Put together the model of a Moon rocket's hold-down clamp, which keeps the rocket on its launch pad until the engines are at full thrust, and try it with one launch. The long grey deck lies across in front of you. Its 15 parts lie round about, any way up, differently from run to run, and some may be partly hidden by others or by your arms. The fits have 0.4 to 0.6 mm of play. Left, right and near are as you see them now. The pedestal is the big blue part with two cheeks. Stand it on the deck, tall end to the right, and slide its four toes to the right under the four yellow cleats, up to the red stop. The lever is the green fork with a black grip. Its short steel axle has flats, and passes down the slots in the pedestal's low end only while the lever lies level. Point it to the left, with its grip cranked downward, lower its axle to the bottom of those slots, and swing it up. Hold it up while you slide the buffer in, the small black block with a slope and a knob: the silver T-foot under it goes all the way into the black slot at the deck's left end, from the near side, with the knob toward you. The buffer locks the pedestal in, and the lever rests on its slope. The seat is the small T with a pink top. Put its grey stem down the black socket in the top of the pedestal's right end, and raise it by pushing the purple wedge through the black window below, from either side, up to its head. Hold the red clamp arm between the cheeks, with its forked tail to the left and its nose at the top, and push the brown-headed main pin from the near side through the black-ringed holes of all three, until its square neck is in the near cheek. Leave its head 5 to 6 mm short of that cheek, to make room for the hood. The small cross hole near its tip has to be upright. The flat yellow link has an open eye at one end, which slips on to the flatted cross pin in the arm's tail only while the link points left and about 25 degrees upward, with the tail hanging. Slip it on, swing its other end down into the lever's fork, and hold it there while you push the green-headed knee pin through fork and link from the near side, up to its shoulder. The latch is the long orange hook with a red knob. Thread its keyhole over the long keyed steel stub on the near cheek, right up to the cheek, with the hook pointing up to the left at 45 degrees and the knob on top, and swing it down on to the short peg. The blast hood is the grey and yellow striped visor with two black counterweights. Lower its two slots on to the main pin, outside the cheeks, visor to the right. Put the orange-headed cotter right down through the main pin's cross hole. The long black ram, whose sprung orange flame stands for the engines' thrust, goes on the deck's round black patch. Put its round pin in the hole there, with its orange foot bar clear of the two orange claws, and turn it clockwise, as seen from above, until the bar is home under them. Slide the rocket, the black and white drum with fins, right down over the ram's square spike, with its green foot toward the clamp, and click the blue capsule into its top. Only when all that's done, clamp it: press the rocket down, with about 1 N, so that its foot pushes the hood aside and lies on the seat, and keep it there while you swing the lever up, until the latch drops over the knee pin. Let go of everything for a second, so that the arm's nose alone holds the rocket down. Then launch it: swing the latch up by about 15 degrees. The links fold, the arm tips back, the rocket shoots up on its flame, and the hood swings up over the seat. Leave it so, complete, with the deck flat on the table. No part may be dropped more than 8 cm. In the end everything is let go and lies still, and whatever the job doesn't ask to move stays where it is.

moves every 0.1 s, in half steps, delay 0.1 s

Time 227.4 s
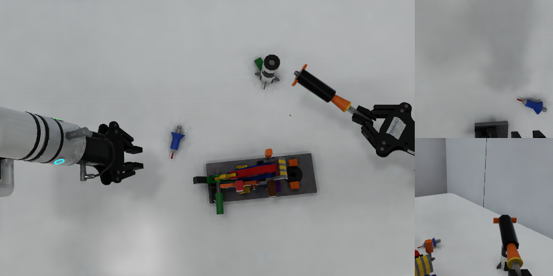C576 R559702310417531546547496588007e612642236 L473700291549587506489499599019e438579263

R460466412508442489493 L476500498
R472468422508442487493 L488502500
R490468441509444483493e501464553
R501472447508444479493
R511468471510448475493
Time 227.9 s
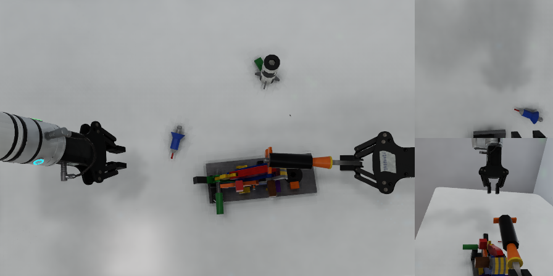C576 R552695289409541502496488599007e614634246 L468700291549587507489499599019e435580261

R518472479511448471493
R525478494512450467493
R530480505514454466493
R528482525516458464493
R527484533519460461493
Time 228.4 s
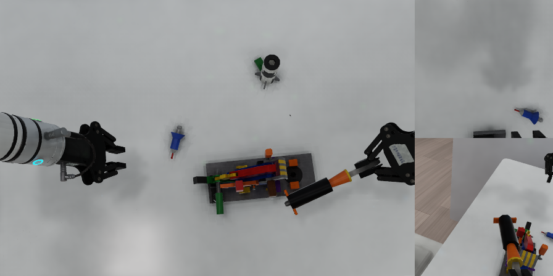C576 R558690287430565471452486586007e610620261 L468700291549587507488499599019e435580261

R518486550521464459493
R514490559523466459493
R497492556527472460493 L500500498
R488494545529474460493
R479496515533472463493
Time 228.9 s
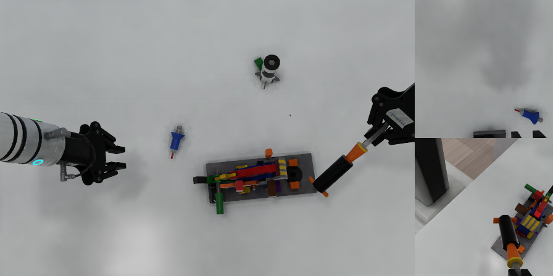C576 R562688299467590472427495568008e601608272 L468700291549587506488499599019e435580261

R472496497535476463493e507502497
R467500480536476465493e498510498
R455500478538480468493
R455506476539482470493
R455508476539482470493
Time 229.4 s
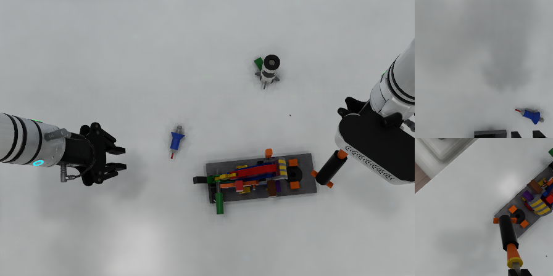C576 R556688298502600500418502557007e598607273 L468700291549587506488499599019e435580261

R454514474541484472493
R450518473543486475493
R452530472538488478493
R453538476536490482493
R465538482520492487493
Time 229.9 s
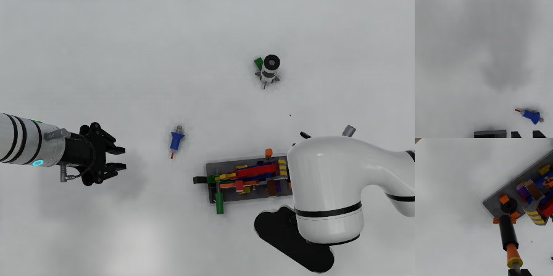C576 R545693294523590537415500553007e579612275 L468700291549587506488499599019e435580261

R474538487507494493493
R488520500
R494506501
R499498504
hold
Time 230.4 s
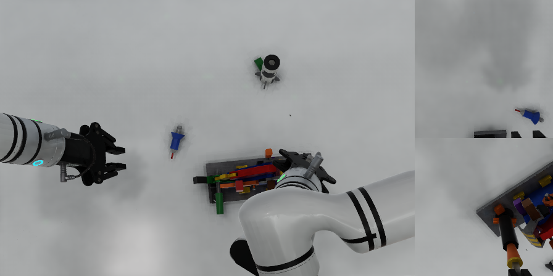C576 R541699292525587543413500550008e569618273 L468700291549587506488499599019e435580261

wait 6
R498504502500502500493
R498508502498504500493
R498512500
R500512498
R500514498
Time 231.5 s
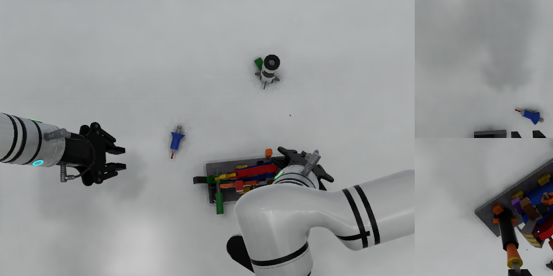C576 R540700292526587542414501551008e568618272 L468700291549587506488499599019e435580261

R502514498
R500514498
R500514500
R500508500
Re499492504
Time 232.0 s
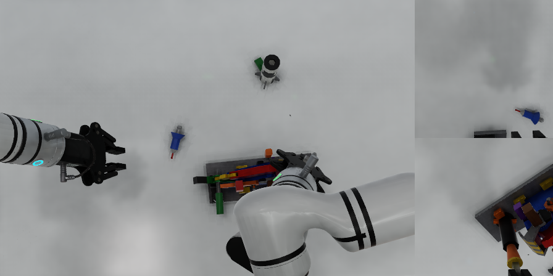C576 R540702292526587542414501551008e568619272 L468700291549587506488499599019e435580261

Re499492504
hold
hold
hold
R500500500498510502493
R500498498498520502493
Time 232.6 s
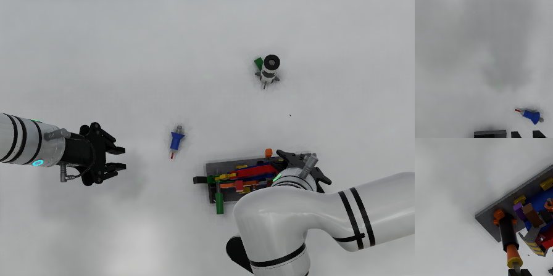C576 R540703292526587542415501552008e567619272 L468700291549587506488499599019e435580261

R500498498498528500493
R498500498498532500493
R498500498500534500493
R498500498500532500493
R498500498500532500493e470488497
